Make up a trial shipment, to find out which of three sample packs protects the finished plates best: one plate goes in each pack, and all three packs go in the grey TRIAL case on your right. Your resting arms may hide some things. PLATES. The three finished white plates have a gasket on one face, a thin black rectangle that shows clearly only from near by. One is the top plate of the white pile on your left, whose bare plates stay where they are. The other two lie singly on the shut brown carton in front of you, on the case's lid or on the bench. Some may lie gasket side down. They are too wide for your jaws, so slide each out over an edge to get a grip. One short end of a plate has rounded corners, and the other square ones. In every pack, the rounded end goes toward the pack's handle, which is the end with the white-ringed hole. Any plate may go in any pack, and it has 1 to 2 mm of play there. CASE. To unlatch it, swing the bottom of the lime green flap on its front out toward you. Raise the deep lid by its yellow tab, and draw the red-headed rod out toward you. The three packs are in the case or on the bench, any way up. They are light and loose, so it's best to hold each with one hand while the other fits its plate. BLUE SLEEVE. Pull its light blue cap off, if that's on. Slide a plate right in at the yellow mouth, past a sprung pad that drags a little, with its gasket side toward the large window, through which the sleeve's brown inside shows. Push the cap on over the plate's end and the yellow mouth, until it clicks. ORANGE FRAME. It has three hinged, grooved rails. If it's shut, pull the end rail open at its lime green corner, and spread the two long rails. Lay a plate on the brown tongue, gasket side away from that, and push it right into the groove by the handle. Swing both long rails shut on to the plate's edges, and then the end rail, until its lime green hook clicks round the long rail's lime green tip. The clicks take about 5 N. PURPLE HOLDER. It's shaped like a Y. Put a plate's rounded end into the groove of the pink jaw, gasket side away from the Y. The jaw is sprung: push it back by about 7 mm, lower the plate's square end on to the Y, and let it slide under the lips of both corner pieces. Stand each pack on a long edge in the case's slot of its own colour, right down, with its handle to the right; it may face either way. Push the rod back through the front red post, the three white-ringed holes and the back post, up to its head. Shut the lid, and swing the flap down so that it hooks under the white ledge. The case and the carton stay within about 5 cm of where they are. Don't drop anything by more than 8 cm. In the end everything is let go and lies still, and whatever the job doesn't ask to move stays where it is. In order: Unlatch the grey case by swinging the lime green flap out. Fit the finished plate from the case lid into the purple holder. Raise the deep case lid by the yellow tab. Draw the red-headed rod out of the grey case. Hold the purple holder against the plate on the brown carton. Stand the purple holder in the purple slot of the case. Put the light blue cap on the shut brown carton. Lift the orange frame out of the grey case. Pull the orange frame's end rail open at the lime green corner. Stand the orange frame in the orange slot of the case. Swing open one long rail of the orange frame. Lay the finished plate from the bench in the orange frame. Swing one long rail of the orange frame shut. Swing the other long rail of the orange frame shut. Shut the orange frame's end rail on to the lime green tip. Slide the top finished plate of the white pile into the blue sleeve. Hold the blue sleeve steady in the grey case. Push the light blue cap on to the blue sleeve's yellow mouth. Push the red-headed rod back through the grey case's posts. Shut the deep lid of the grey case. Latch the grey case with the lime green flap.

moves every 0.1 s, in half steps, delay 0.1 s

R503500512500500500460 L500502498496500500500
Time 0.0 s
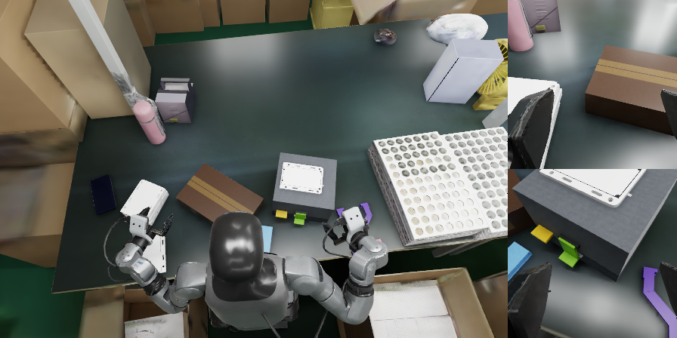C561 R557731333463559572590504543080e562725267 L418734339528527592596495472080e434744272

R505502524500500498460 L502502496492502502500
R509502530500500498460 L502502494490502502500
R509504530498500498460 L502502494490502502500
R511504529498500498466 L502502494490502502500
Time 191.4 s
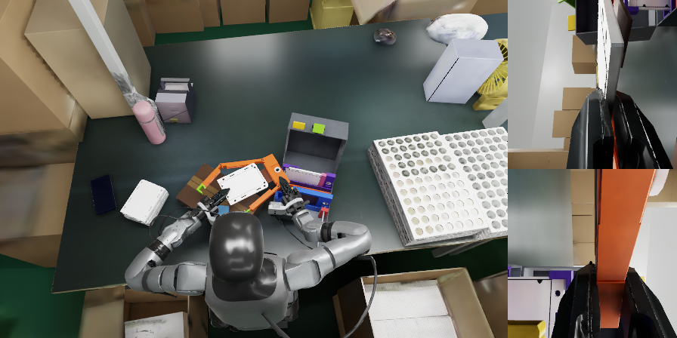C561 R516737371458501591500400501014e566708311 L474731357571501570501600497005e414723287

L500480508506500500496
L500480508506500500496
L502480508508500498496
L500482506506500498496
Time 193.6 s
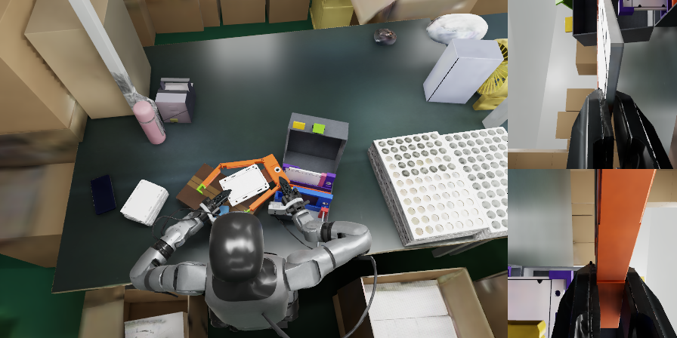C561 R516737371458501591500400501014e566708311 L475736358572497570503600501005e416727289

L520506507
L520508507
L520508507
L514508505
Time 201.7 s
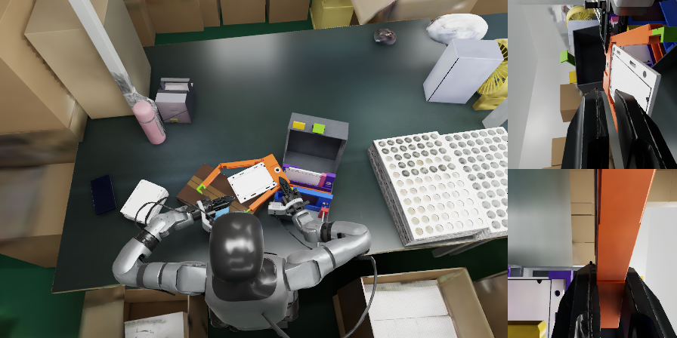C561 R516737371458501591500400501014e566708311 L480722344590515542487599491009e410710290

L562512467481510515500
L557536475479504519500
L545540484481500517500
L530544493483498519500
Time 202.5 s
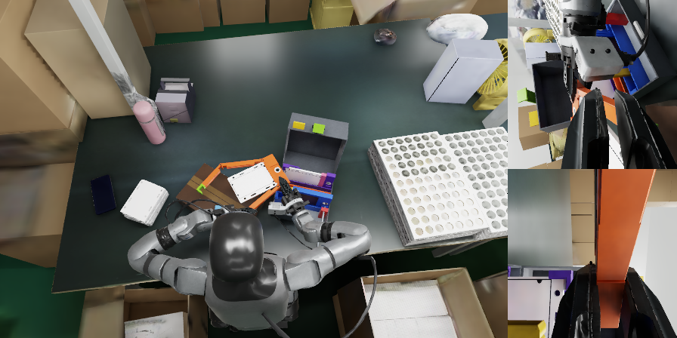C561 R516737371458501591500400501014e566708311 L496731336587540530467591474009e415718300

L506518504496496506500
L504516508496496506500
L506516506496496506500
L506514504496498506500
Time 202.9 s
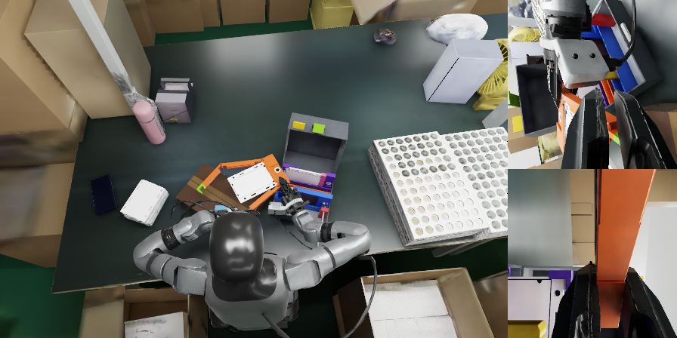C561 R516737371458501591500400501014e566708311 L498735336584545529463588470009e418722302

L506514506498498506500
L506512506498498506500
L504510506
L502502504
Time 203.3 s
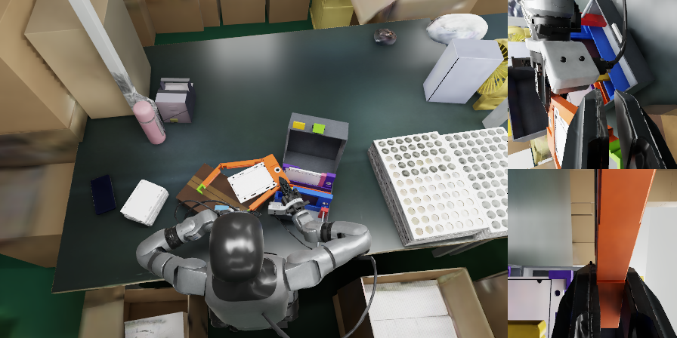C561 R516737371458501591500400501014e566708311 L499738336582550528460585467009e419723303

L500498504
L502496504
L502496504
L502496504
L502496502
L502496502
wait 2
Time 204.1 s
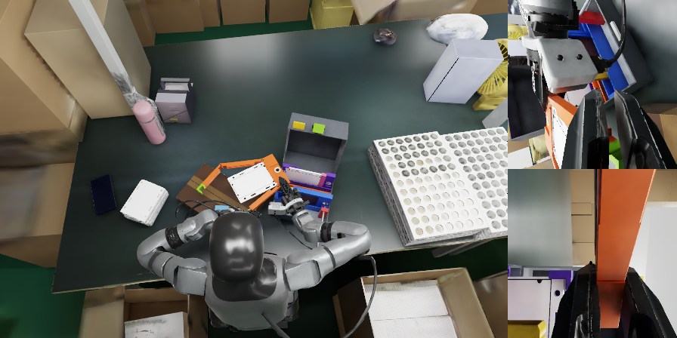C561 R516737371458501591500400501014e566708311 L499738337582550528459585467009e419723304

hold
L490502506498502498491
L481504511498502498491
L473504519
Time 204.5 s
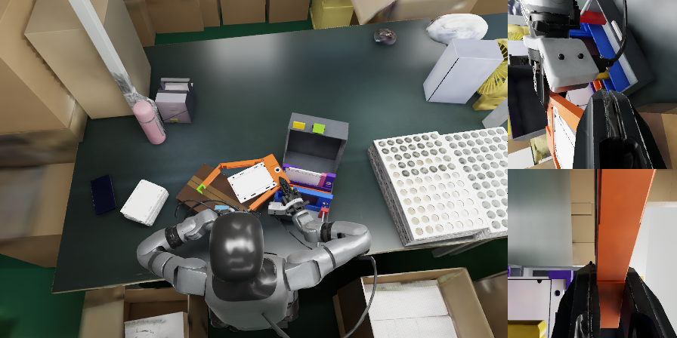C561 R516737371458501591500400501014e566708311 L498738337582549528460586468001e419723304

L475502521
L477500523
L479498521
L483498519
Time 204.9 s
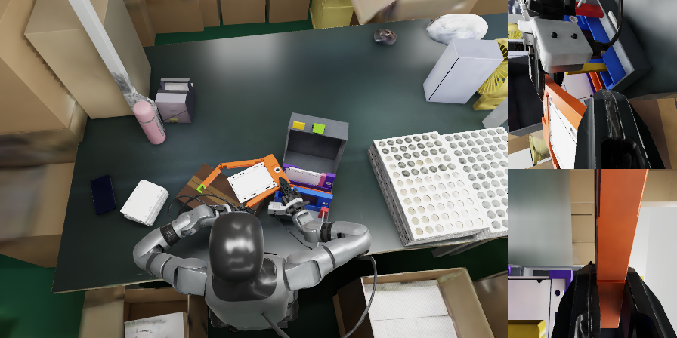C561 R516737371458501591500400501014e566708311 L494739340583549527460586468000e417721303

L487498513
L489496512
L487496513
L485496515
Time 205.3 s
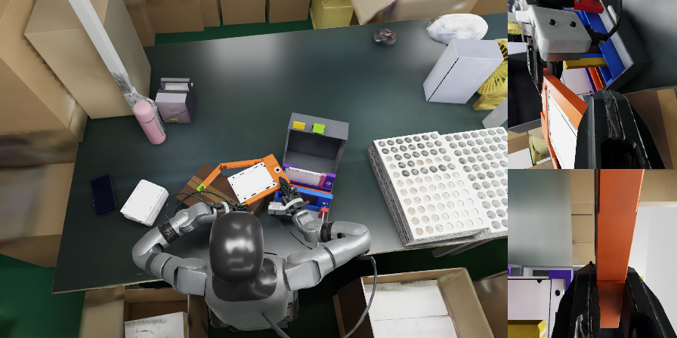C561 R516737371458501591500400501014e566708311 L492739342583549527460585467000e417720303

L485496515
L489496512
L494496508
L494496508
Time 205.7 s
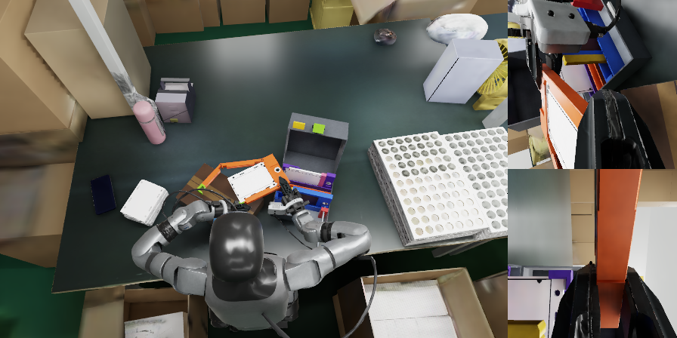C561 R516737371458501591500400501014e566708311 L491739344583549526459585468000e417719303

L494496508
L494496508
L494496508
L496496508
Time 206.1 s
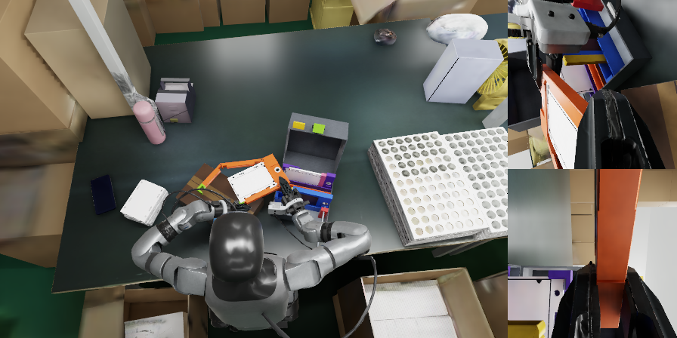C561 R516737371458501591500400501014e566708311 L491739344583549526460586468000e417719303

L496498508
L496500506
L496500506
L498500504
hold
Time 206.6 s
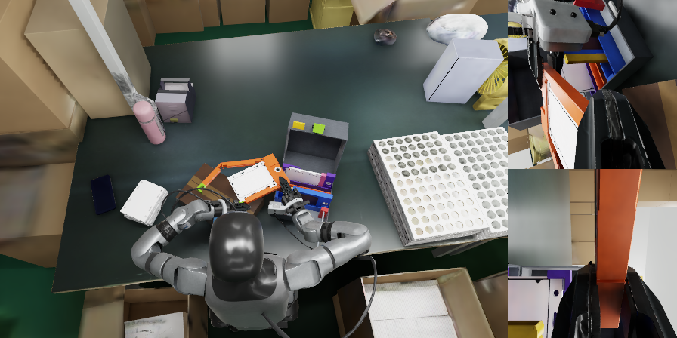C561 R516737372459500591500400500014e566708311 L491739344583549526460586468000e417719303

hold
hold
hold
hold
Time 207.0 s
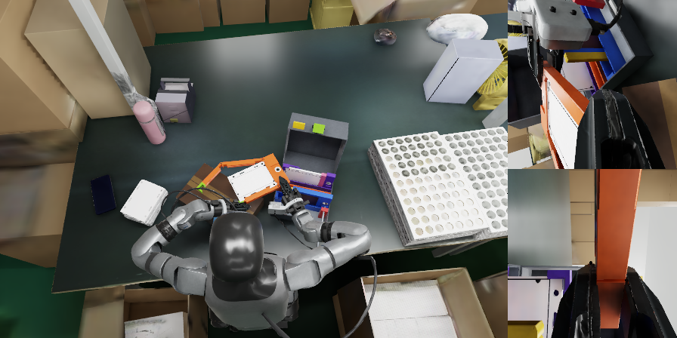C561 R516737372459500591500400500014e566708311 L491739344583549527460586467000e417719303

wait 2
L504490492
L511478484
L511464484
L511458484
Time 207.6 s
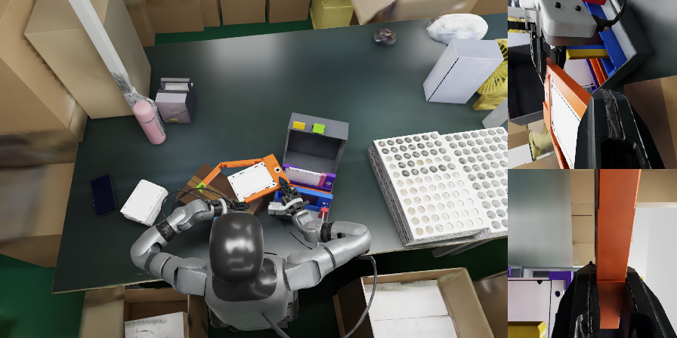C561 R515737371458501591500400501014e566708311 L491737345582550529460585467000e417718303

L514454505496502502500
L517450525494496508500
L516442555491488512500
L505442574487482515500
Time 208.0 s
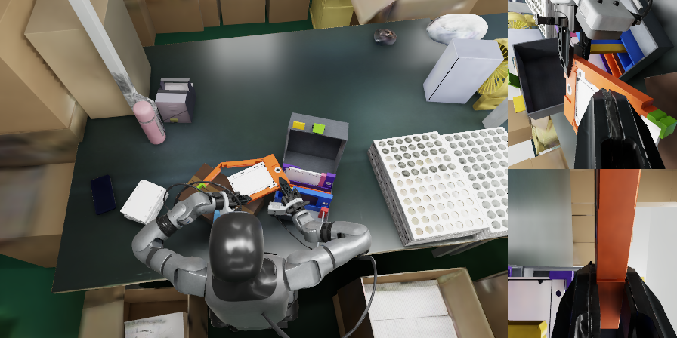C561 R516737371458501591500400501014e566708311 L492727349579552532458585467000e418715308

L492458578487482513500
L481474573489484514500
L479486559492488510500
L475492559496492508500
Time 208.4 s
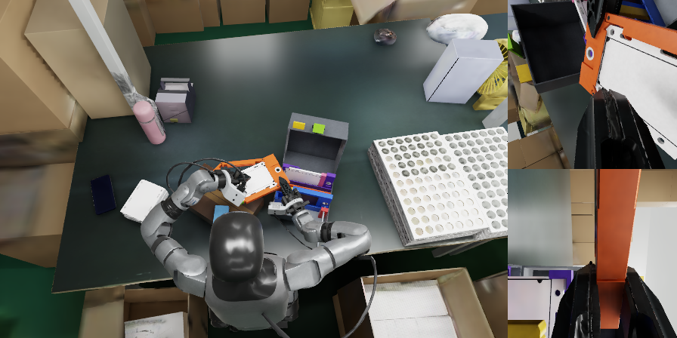C561 R516737371458501591500400501014e566708311 L491718363571559539457580458000e424709318

L471498561498492508500
L476500547500496508500
L472508547500496508500
L468516551500496508500e521502517
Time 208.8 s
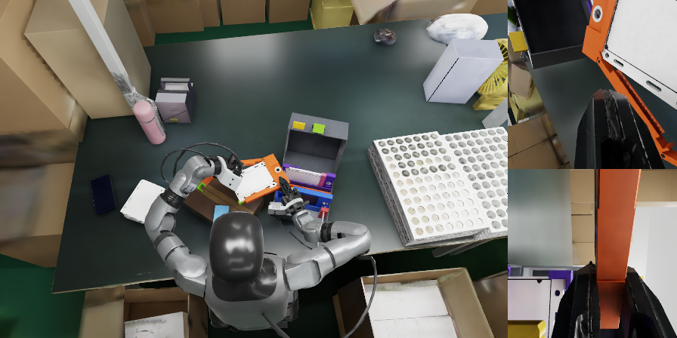C561 R516737371458501591500400501014e566708311 L485717373566562543457577453000e427707321

L476514539500496506500e519504513
L472520539500496506500
L468526541498494506500
L479522531
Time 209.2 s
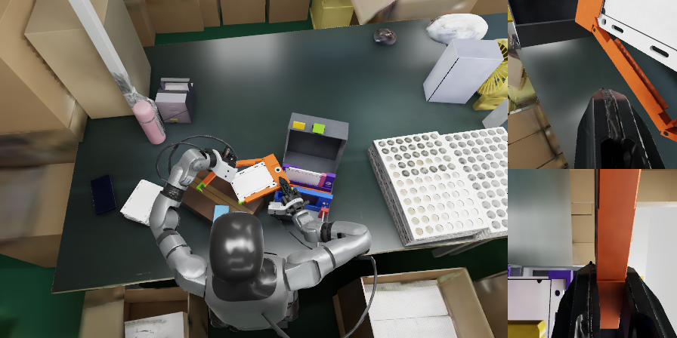C561 R516737371458501591500400501014e566708311 L479720382561565545458575449000e430707323

L483526525498498506500
L489528522498498506500
L491532522498498508500
L493526518498500506500
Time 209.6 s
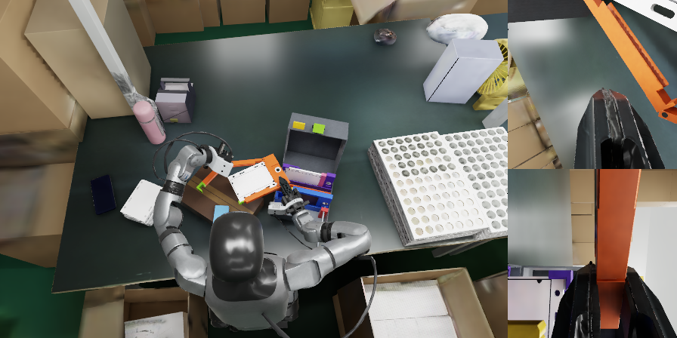C561 R516737371458501591500400501014e566708311 L474725387557568546459572444000e433707325

L497522512498502506500
L502518506498502506500
L506516502498502506500
L510514502500504506500
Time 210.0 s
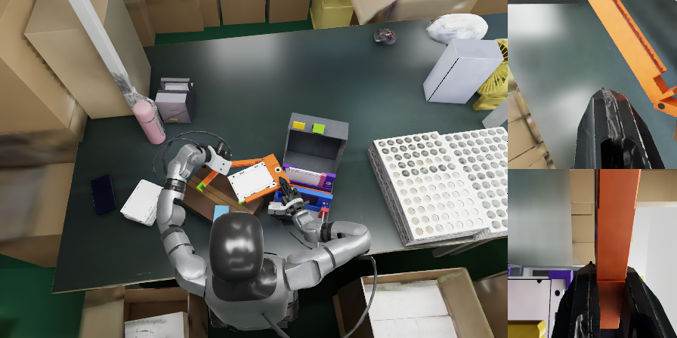C561 R516737371458501591500400501014e566708311 L471730390553571546460569441000e435706326

L510512502500504504500
L508512502498504504500
L510510500498504504500
L512506499500506504500
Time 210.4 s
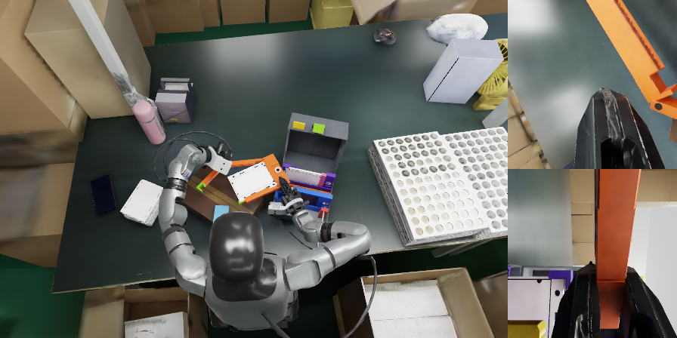C561 R516737371458501591500400501014e566708311 L470732391551573546460567438000e436706326

L512502497502506504500
L514498497502508502500
L516496497502508502500
L514498497502508502500
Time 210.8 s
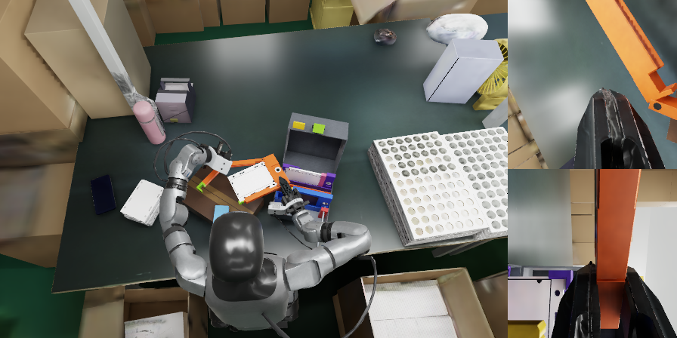C561 R516737371458501591500400501014e566708311 L470733391550573546460567437000e437706327

L516496495504508502500
L512496497502506502500
L508496498
hold
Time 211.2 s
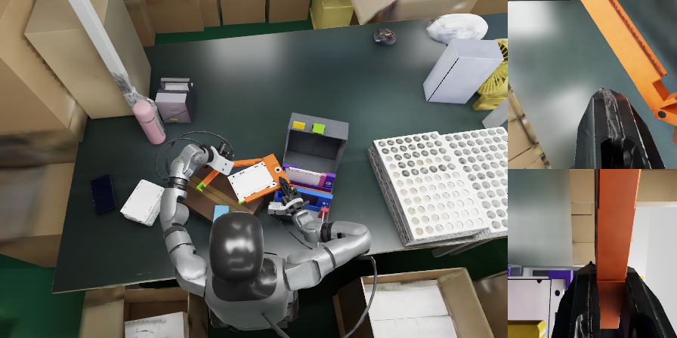C561 R516737371458501591500400501014e566708311 L472733391551573545457567439000e437706327

hold
hold
hold
L500512498
L500522496
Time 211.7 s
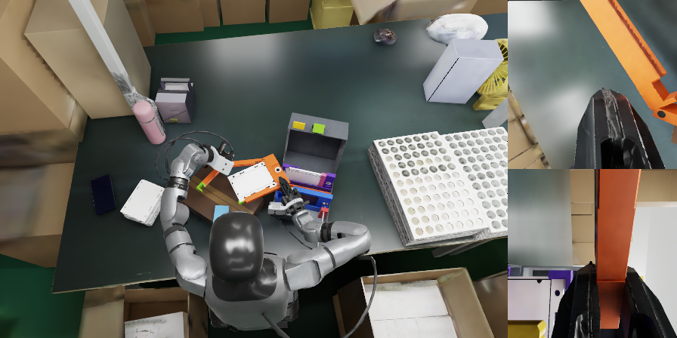C561 R516737371458501591500400501014e566708311 L472733391551574545457567439000e437706327

L500532496
L494534496
L492524492502502500500
L493514486500504502500
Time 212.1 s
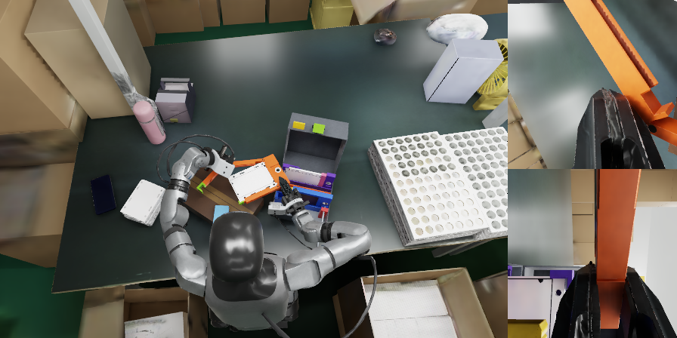C561 R516737371458501591500400501014e566708311 L472737390552573545457567440000e436708326

L497510474500510502500
L502506462498514502500
L505504470498510500500
L505498474500510498500
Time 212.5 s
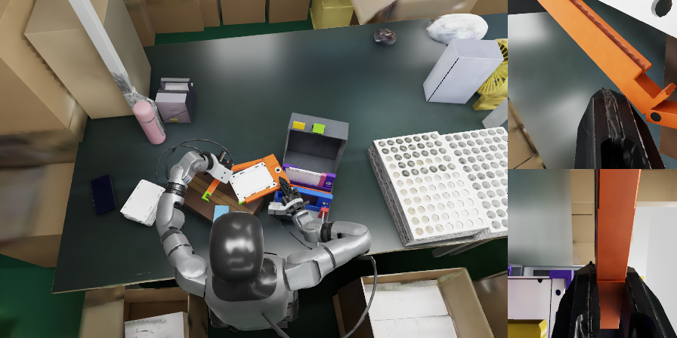C561 R516737371458501591500400501014e566708311 L472739386553574541452566442000e433710324

L505498476500510498500
L503498472500510498500
L503500480500506498500
L503498484500506498500
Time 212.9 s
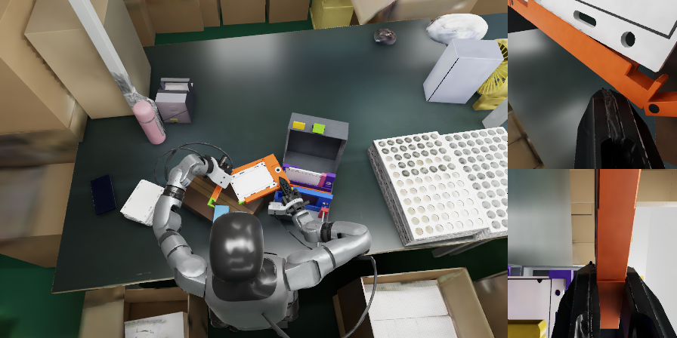C561 R516737371458501591500400501014e566708311 L473739382555574538449566446000e431711323

L501498486
L501500484500506498500
L501500482500506498500
L503500480498508498500
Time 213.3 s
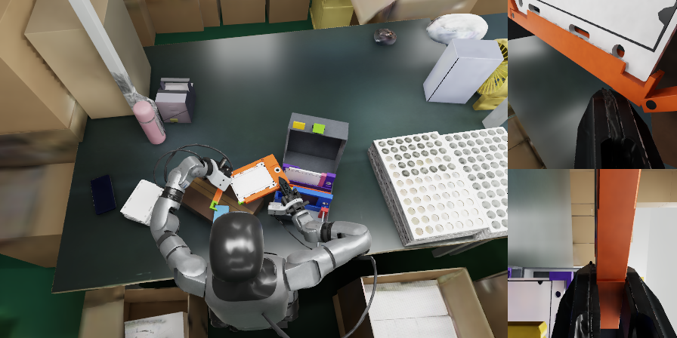C561 R515737371458501591501400501014e566708311 L473738380556574537448567447000e429711321

L505502482498508498500
R504500502 L507502488498506496500
L504504490
L504504492
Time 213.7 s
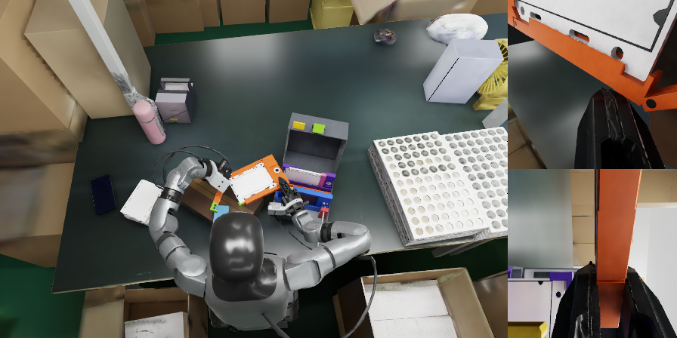C561 R515737371458501591500400501014e566708311 L473738378557574536446567448000e429711321

L504502494
L502502494
L502502496
hold
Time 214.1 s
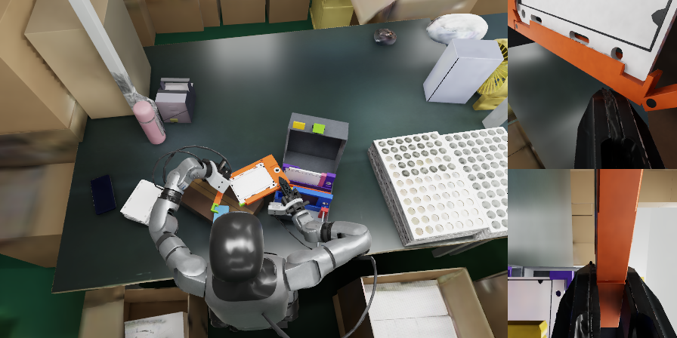C561 R515737371458501591500400501014e566708311 L473738378558573535447567448000e428712321

hold
hold
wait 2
L484498503502496498500
L468496507502492498500
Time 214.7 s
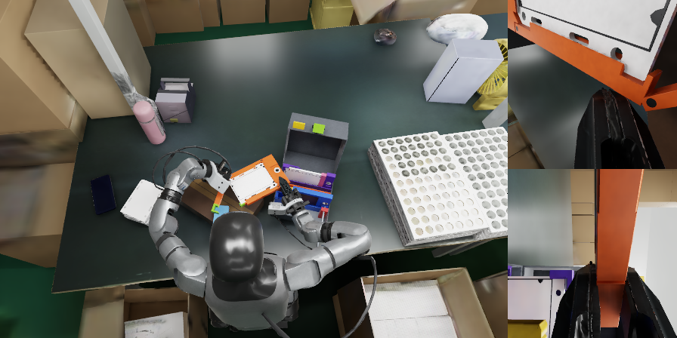C561 R516737371458501591500400501014e566708311 L473738377559573535447567448000e428712320

L448494498504492496500
L434490491504492494500
R500504500 L443486475506496490500
R500504498 L462484464509500488500
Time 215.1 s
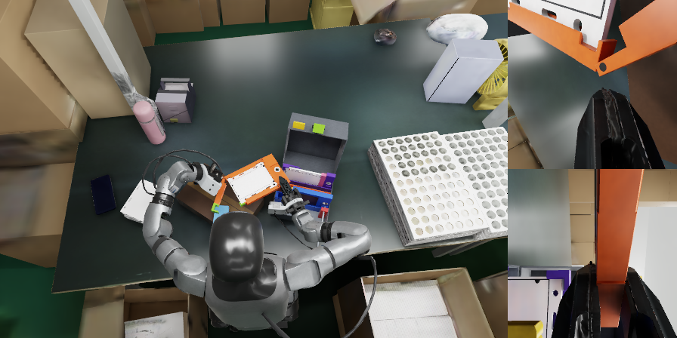C561 R516736371458500591500400500014e566708311 L465739375559572537450569447000e424712316

R500504498 L478484451511502488500
R498504498 L484484447511502488500
R498504498 L493482444511504486500
L488482445511502486500
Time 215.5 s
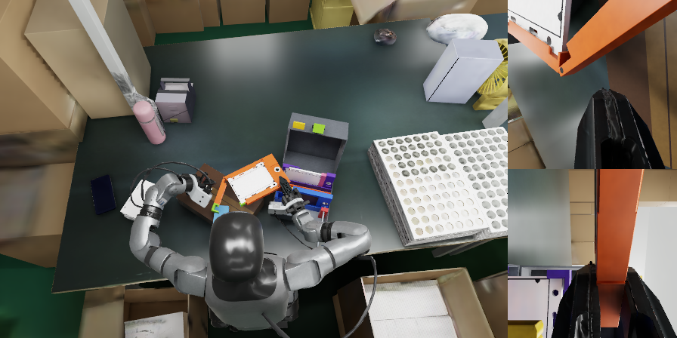C561 R516736372459500591500400500014e566708311 L460739365564567537453573450000e416712306

L498484446511504486500
L510484448511506486500
L524486451513508485500e486496455
L530488453513506485500e490498458
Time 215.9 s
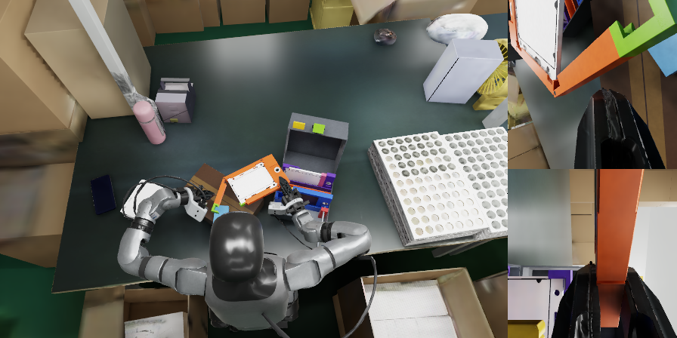C561 R516737371458501591500400501014e566708311 L460738354571560537458578455000e412710297

L542486464515508485500
L547486476515506489500
L530492491510502492500
L528500493504500498500
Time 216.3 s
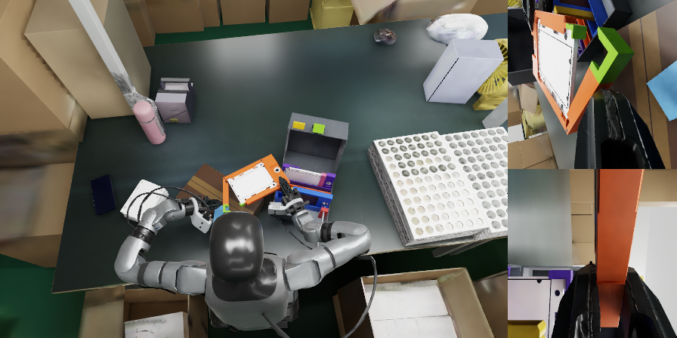C561 R516737371458501591500400501014e566708311 L468737347579550535464585462000e411711292

L526502495502500500500
L530504491
L516506497
L512506505
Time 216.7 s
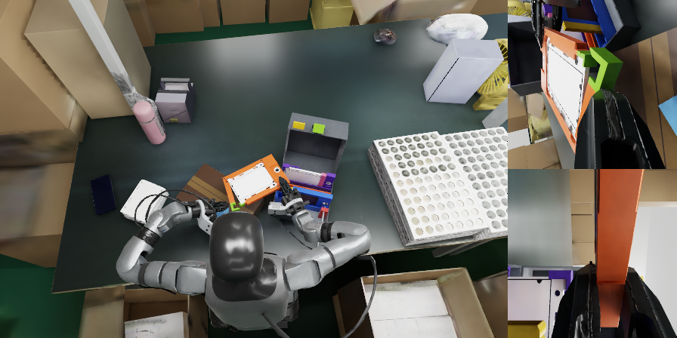C561 R516737371458501591500400501014e566708311 L474736344581547534465586464000e411713292

L510506510
L511508513
L510510510
L506510510
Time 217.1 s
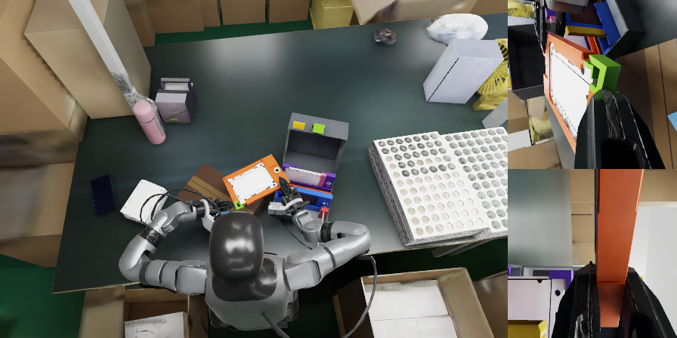C561 R516737371459501591500400501014e566708311 L478736345581547534465586464000e412715294

L506508510
L506508510
L506508510
L502506506
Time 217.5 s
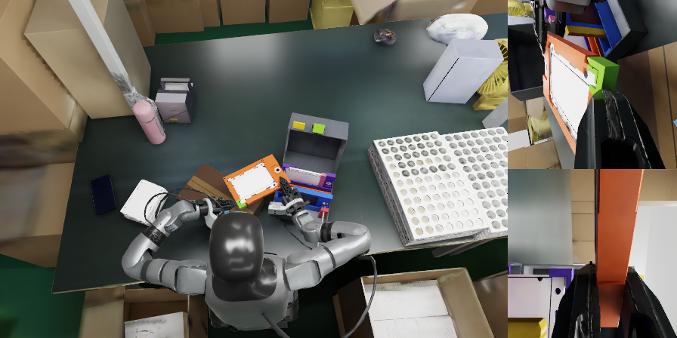C561 R516737372459501591499400501014e566708311 L480736346581548534464586464000e413716295

R494498500 L500504504
R494498498 L498502504
R494498498 L498502504
R494498498 L498502504
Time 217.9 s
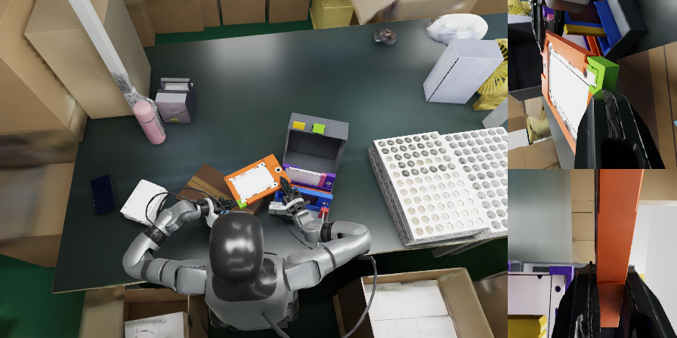C561 R517737372460501591499400501014e566708311 L480736346580549535464586463000e413716296

R494498498 L498504504
R494498498 L498504504
R494498498 L498502504
R496498500 L488496499504496498500
R496500500 L478492497504494496500
L470486495506492496500
R508500504 L474482499506492496500
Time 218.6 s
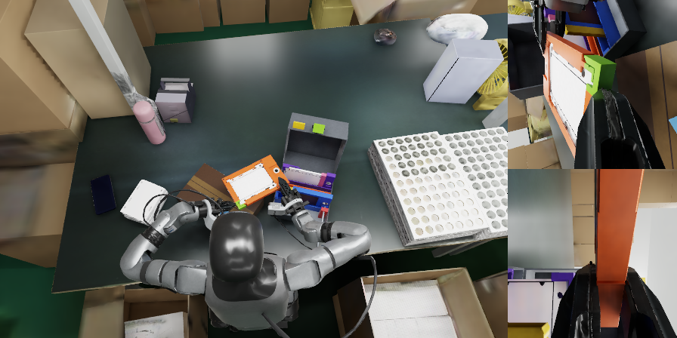C561 R515737371457501590501400502014e566709311 L478736345580547536465586464000e412715293

R516500507500506494490 L474480501508488492500
R516500507500506494490 L472478503511482486500
R514502507500506494490 L470476503513480485500
R508500504 L476476505513484489500
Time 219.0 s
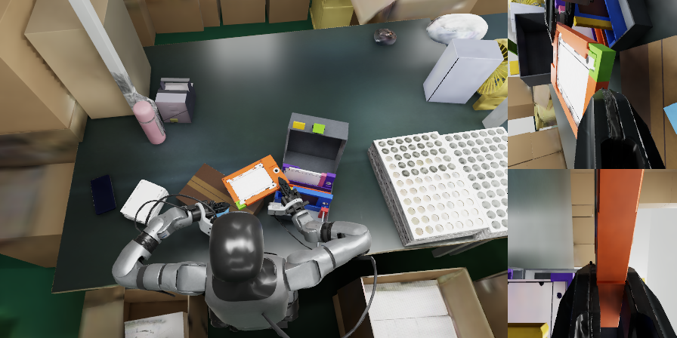C561 R515737371458501591501400501014e566708311 L474733344581541543473589464000e410710288

R506500502 L481474519512486491540
L483476527510486492540
L481478531508484492540
L476480533506482492540
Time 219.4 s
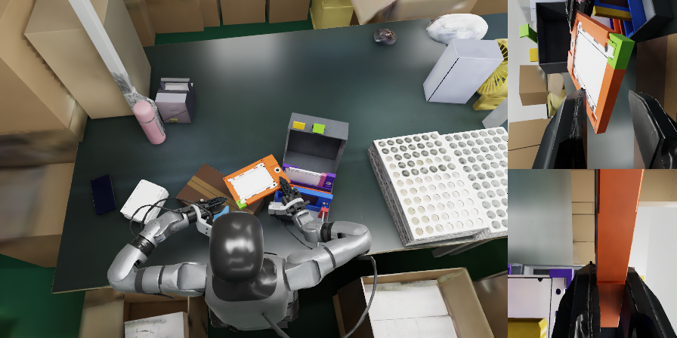C561 R516737371459501591499400501014e566708311 L471729345580533550482593468038e409707285

L474480533506482492534
L479486527504484494519
R500496502498500502490 L477488527504486494505
R500492506496502502490 L475488529504486494500
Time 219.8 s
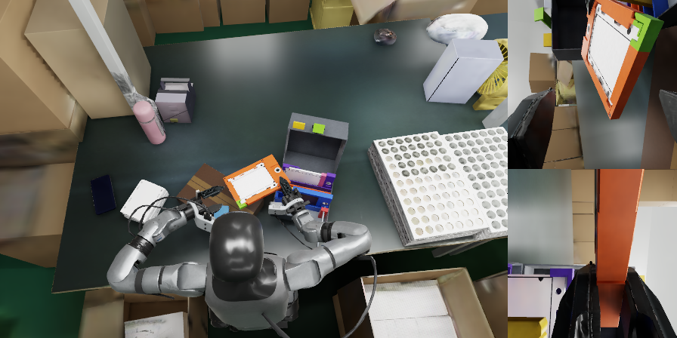C561 R516737371459502591499400502014e566708311 L469725349578526557490595470078e409707284

R500490506494502504490 L473486531504484494500
R500488506494502504490 L473482529504484494500
R502488506492502504490 L471482531506484494500
R500486506492500504490 L469484531504484494500e500512498
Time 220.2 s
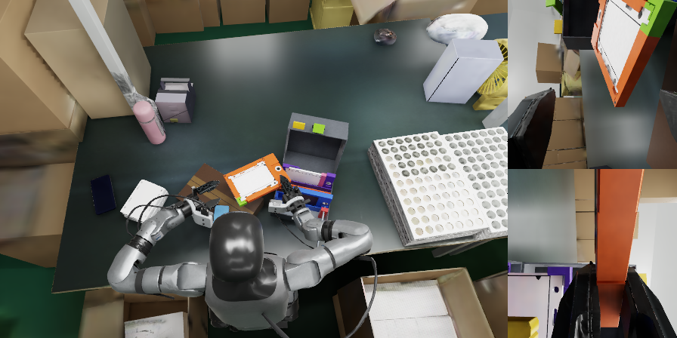C561 R517736372460505592500400505014e567706311 L466722353575521562496596471078e409707284

R500488506494500504490 L473486529504486496500e502514500
R500486508492500506490 L471486527504486496500
R502482510490502508490 L467490529504484496500
R504476510488502507490 L465488528504482494500
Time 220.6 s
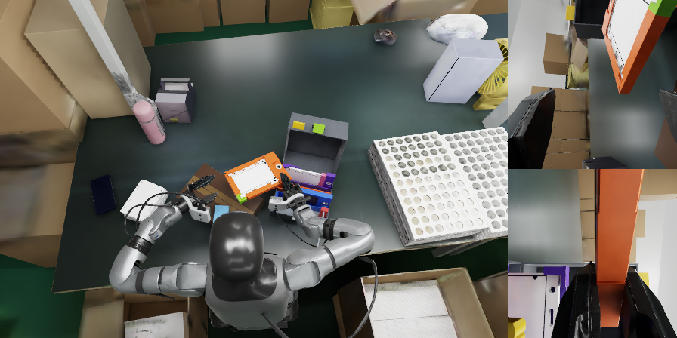C561 R517734374461508592502401510014e567704310 L463719356573516567502596474078e410709284

R502478510486502507490 L465488528506482494500
R500478510486502507490 L465486528506482492500
R500480510488502507490 L467488527504484494500
R504478508488502505490 L465490526504484494500
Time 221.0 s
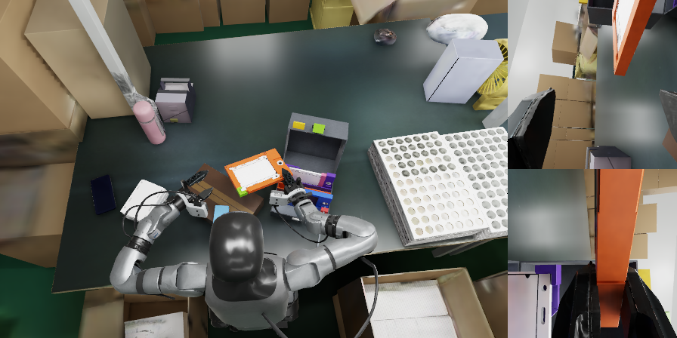C561 R518730375462515591506402518014e568700310 L459717360568511572510597477078e410710284

R506474508486502507490 L463488526506482492500
R506472508486502507490 L461488526506482492500
R504472508486502507490 L459488524506480492500
R504472508486502507490 L459490524504480492500
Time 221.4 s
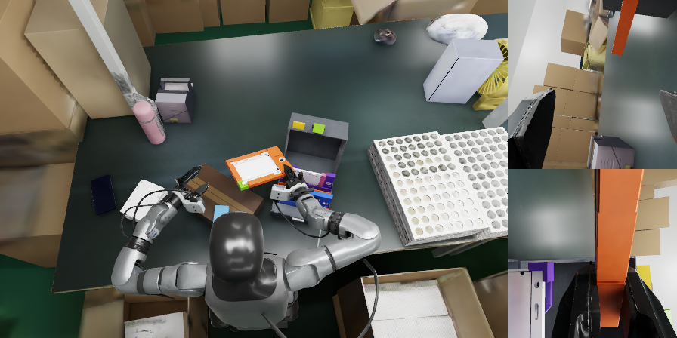C561 R519726377463521590509404527014e568696308 L455715363563505577517597480078e410712284

R504478506490502508490 L467492521504484494500
R506478506488502507490 L465494520504484494500
R508476504486502507490 L463494520506484494500
R512468507486502507490 L457496520506482492500
